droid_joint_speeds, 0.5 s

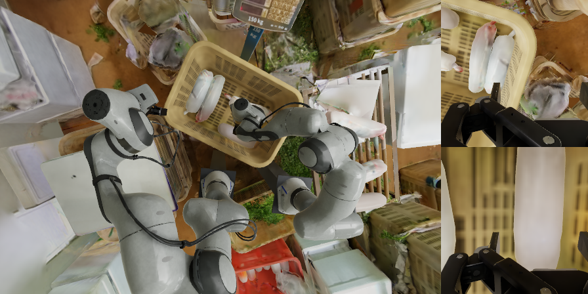R joints 9 68 27 -107 -38 142 -10, 314 108 -159, -38 -11 -92, -89 32 33, 87. L joints -4 -10 42 -134 8 126 40, 382 519 287, 0 -1 -100, 11 99 -1, 87. Camera 391 242 1051, -18 -2 -98, 9 -100 0

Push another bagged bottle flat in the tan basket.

[-0.05, -0.45, -0.29, -0.31, -0.32, 0.55, 0.06, 0.00, 0.00, 0.00, 0.00, 0.00, 0.00, 0.00, 0.00, 0.00]
